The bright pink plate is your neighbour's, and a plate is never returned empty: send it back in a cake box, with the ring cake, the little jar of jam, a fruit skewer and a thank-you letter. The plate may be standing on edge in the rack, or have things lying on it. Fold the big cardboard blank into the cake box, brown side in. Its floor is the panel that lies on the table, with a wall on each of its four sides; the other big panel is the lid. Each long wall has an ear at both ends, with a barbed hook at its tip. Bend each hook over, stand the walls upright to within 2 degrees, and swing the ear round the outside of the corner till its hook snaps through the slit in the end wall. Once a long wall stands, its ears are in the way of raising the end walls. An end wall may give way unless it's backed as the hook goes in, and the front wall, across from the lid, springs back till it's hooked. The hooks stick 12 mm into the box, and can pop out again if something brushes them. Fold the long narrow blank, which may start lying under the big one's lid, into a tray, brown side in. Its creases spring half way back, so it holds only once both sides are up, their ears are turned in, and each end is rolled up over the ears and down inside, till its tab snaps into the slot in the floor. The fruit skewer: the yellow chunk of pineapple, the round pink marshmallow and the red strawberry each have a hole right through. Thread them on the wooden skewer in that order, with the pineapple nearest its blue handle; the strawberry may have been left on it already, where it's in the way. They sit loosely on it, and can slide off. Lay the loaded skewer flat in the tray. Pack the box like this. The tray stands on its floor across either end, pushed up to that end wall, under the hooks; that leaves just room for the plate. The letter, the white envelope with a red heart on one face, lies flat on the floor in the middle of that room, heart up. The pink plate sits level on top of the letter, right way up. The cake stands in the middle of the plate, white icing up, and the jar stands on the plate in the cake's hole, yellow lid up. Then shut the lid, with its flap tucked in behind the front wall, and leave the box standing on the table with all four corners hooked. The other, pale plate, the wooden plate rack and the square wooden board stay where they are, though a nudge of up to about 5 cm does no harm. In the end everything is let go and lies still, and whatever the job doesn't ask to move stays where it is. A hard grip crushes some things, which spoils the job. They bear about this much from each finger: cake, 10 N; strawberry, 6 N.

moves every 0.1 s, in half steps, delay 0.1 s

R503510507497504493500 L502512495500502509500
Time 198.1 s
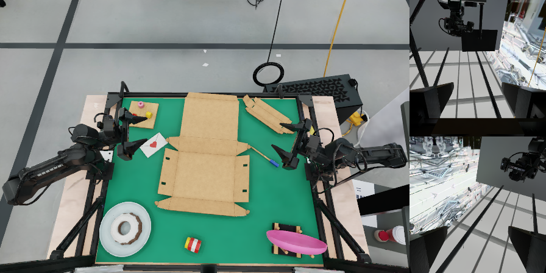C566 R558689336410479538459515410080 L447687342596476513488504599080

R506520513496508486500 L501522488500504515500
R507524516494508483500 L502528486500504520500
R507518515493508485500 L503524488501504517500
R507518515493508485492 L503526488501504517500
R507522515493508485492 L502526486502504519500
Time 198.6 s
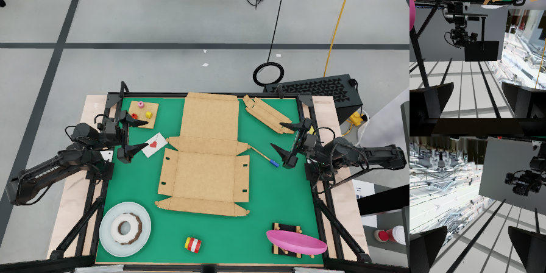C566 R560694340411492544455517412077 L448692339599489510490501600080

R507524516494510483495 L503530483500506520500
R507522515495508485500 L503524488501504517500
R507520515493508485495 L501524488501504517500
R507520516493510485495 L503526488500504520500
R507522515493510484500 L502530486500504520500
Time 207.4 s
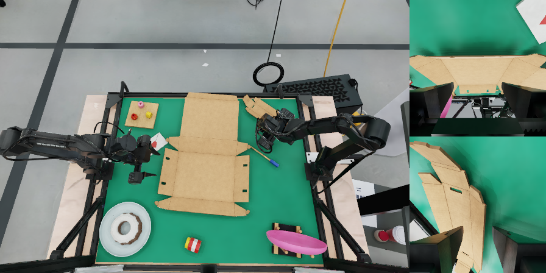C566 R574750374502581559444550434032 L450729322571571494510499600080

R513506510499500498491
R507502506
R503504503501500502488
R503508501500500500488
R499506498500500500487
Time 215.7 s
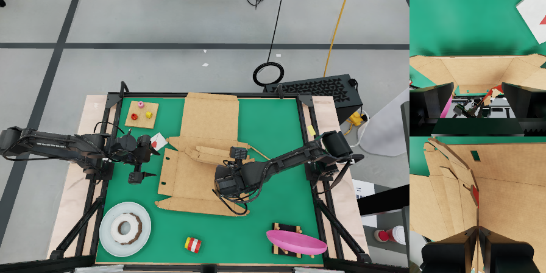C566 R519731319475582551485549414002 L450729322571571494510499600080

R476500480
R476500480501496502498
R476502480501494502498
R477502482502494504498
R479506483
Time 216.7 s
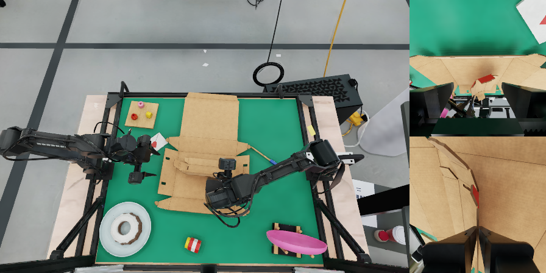C566 R509736310469581550491549414002 L450729322571571494510499600080

R497522499
R497528499503498501498
R497524499
R497522499
R499520498
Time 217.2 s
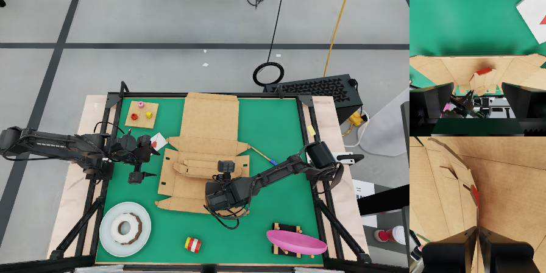C566 R509742310468581550492550414002 L450729322571571494510499600080

R499518498
R497514499
R498512501500498500498
R500512500
R500512500
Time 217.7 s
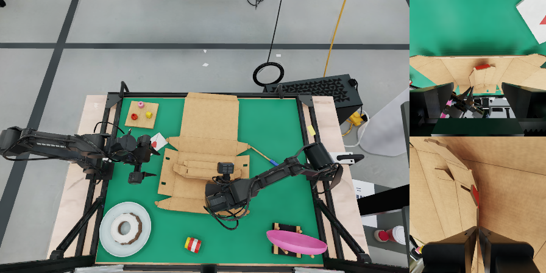C566 R509746310468581550492550414002 L450729322571571494510499600080

R499512498
R500512500
R500508500
R500508500
R501506502485500500498
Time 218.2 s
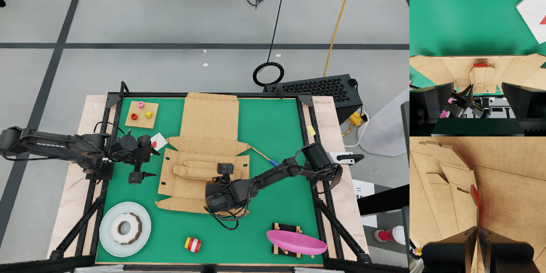C566 R509748310468580550492550414002 L450729322571571494510499600080

R502502504470500502498
R501500506462500504498
R500502504462498504498
R501502506462498504498
R502502505462498504498
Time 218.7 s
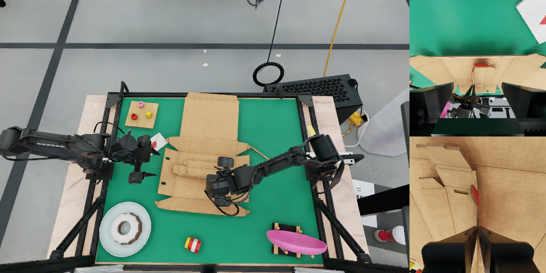C566 R509747311465590525491523403002 L450729322571571494510499600080

R502502504462500504498
R502504504463500501498
R501504502478500501498
R500504500493498499498
hold
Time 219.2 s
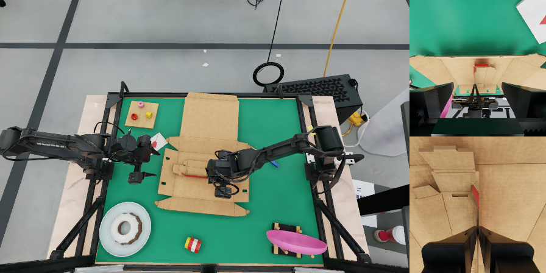C566 R509747312462593504490500401002 L450729322571571494510499600080

hold
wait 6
R502500499
R502496499
R498498501 L511504500
R494498501 L522508501
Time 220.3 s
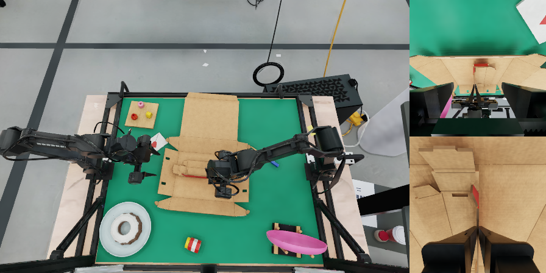C566 R509747312463593504490500400002 L451730322570571493510499600080

R493500499 L529508500
R492500501 L530506500
R492500501 L529506500
R491500500 L529508500
R491500500 L527508501
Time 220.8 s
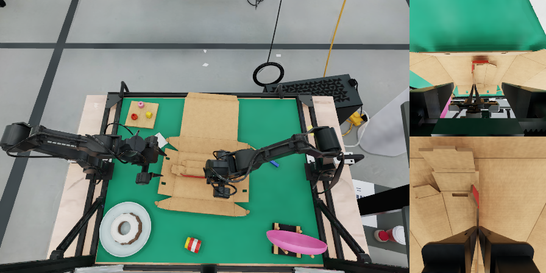C566 R507747312463593503491500400002 L458732322570571493510499599080

R494500501 L527508501
L529506500
R500502500 L530506500
L530506500
R502504499 L529508500
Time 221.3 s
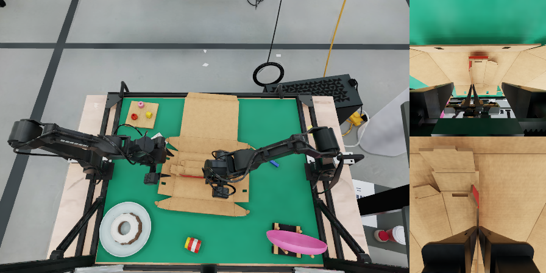C566 R506747312463593503491500400002 L465734322570571493510499600080

R500504500 L529508500
L526508499
L526508499
L527510501
L529508500
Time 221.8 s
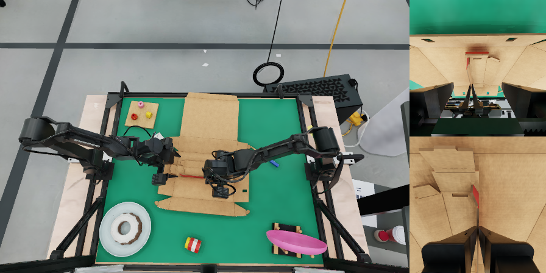C566 R506747312463593503491500400002 L472736322570571493510499599080

L529510500
L529510500
L529508500
L527508501
L522512501
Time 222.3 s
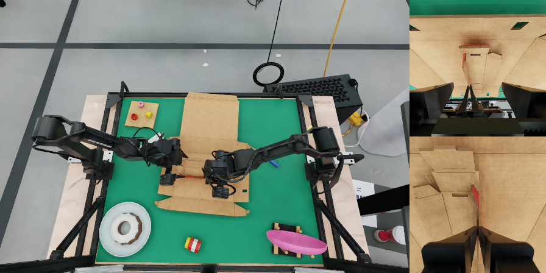C566 R506747312463593503491500400002 L479738322570571493510499599080

L520512500
L517512499
L518512501
L515512500
L511510500
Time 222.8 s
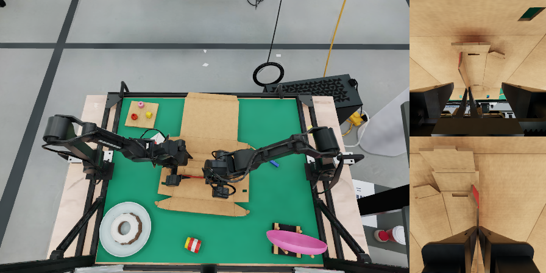C566 R506747312463593503491500400002 L483742322570571493510499599080

L511508500
L509504500
L504508500
L502508499
L500510500
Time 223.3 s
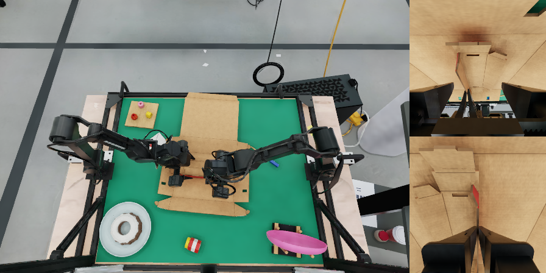C566 R506747312463593503491500400002 L485744322570571493510499599080

L500510500
L500510500
L500508500
L500510500
L500510500
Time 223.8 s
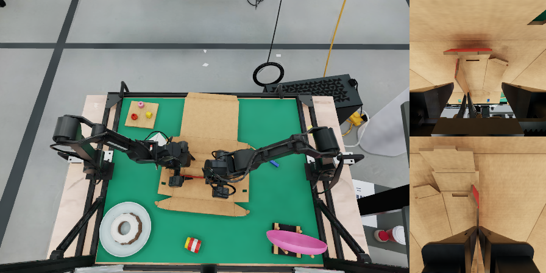C566 R506747312463593503491500400002 L485746322570571493510499599080

L500508500
L500510500
L500510500
L500510500
L499508498
